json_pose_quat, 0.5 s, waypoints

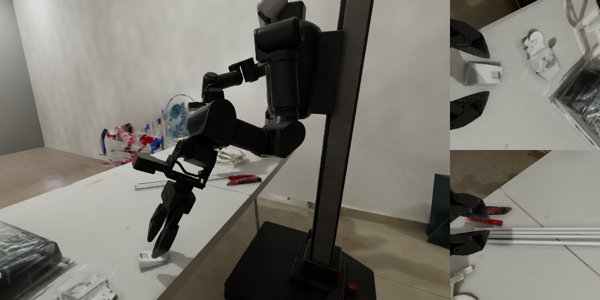R 280 114 139, -29 28 -91, 66 -64 -41, 18. L 157 671 38, 30 40 -87, 81 -59 0, 60. Camera -223 1008 421, 45 -85 -28, -88 -47 0
{"right": {"position": [0.280, 0.114, 0.139], "rotation": [0.191, -0.901, -0.381, 0.082], "gripper": 0.018}, "left": {"position": [0.157, 0.671, 0.038], "rotation": [0.117, -0.862, -0.436, -0.232], "gripper": 0.060}}

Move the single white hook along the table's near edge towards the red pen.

{"right": {"rotation": [0.191, -0.901, -0.382, 0.083]}, "left": {"position": [0.157, 0.672, 0.018], "rotation": [0.118, -0.861, -0.439, -0.230], "gripper": 0.055}}
